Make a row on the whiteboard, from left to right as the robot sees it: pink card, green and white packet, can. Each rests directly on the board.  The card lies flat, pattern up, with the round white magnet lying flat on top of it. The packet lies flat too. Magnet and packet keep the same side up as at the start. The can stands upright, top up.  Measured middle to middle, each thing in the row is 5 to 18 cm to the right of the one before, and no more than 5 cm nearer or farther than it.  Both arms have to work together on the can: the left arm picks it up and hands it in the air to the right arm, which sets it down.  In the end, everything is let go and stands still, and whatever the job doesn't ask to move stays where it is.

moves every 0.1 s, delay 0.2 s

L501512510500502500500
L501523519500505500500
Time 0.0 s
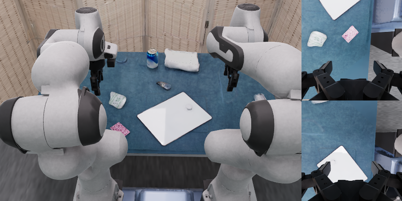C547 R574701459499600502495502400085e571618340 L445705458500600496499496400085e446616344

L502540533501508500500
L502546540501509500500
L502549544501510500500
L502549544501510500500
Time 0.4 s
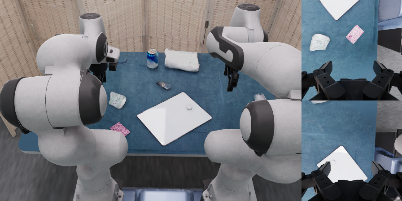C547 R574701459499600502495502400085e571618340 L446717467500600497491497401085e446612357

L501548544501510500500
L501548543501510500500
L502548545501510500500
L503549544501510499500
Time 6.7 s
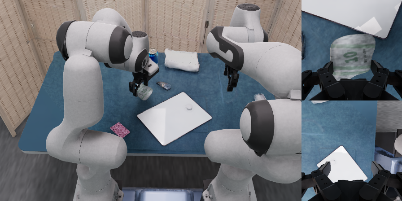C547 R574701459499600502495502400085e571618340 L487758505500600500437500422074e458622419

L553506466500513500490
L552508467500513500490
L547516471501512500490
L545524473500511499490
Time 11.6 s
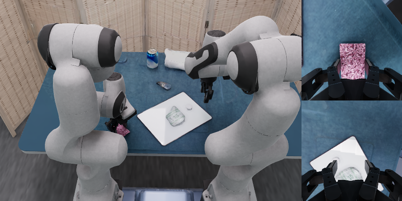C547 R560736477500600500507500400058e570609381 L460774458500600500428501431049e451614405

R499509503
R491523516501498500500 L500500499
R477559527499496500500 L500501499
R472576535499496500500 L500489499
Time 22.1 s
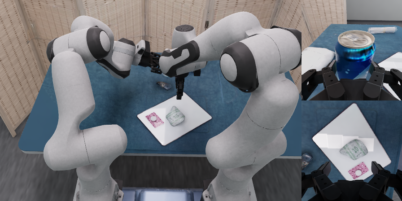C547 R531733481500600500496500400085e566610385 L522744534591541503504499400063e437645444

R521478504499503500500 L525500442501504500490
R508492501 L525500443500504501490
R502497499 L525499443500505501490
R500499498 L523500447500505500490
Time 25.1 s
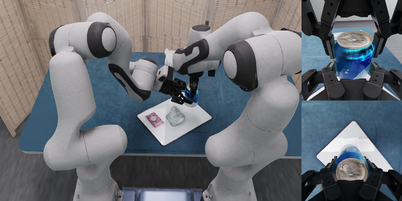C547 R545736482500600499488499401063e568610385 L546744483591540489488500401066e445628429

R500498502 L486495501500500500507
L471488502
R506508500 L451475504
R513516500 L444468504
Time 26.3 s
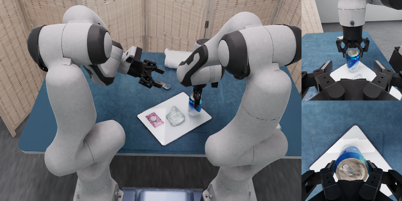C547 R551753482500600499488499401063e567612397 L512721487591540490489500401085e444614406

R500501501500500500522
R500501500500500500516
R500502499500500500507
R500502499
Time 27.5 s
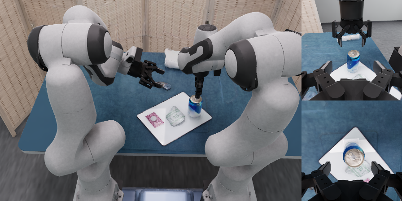C547 R551733483500600500488500401085e569610384 L512721487591540489488500401085e444615406

R499497499
hold
hold
hold
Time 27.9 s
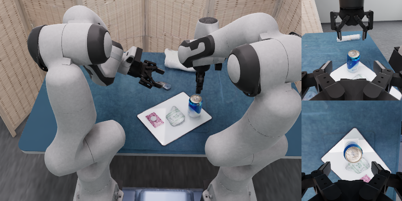C547 R551728483500600500488500401085e570609380 L512721487591540489488500401085e444615406

hold
hold
hold
hold
hold
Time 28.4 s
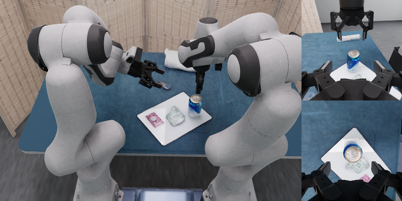C547 R550729483500600499488499401085e570609380 L512721487591540489488500401085e444615406

hold
hold
hold
hold
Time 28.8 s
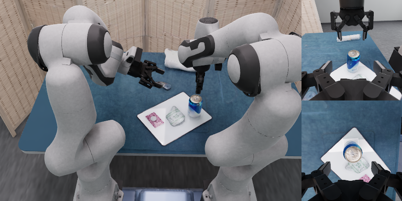C547 R550728482500600499488499401085e570609380 L512721487591540489488500401085e444615406

hold
hold
hold
hold
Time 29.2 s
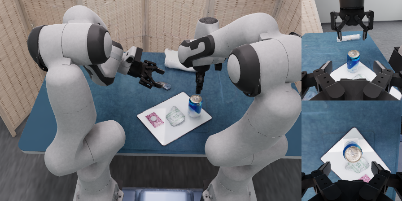C547 R550728482500600499488499401085e570609380 L512721487591540489488500401085e444615406

done
